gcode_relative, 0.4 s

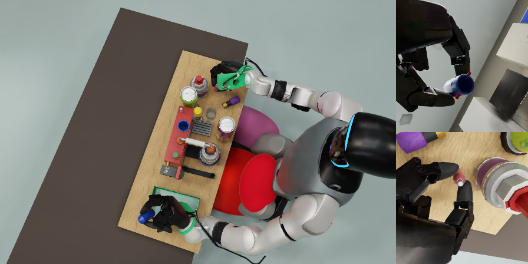R 355 -207 57, 22 45 -87, 90 -43 0, 15, tips 5 76 130, 3 101 124, -42 41 60. L 403 302 181, 78 62 0, -59 75 -31, 24, tips 5 -70 129, 1 -102 125, -42 -41 59. Camera 259 236 1110, 9 -24 -97, -93 -36 0

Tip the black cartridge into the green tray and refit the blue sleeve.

T1 G91 G1 X0.0 Y0.0 Z0.0 A0.0 B0.0 C0.0 S0.0
T2 G91 G1 X0.4 Y0.8 Z0.6 A0.0 B0.0 C0.0 S0.0
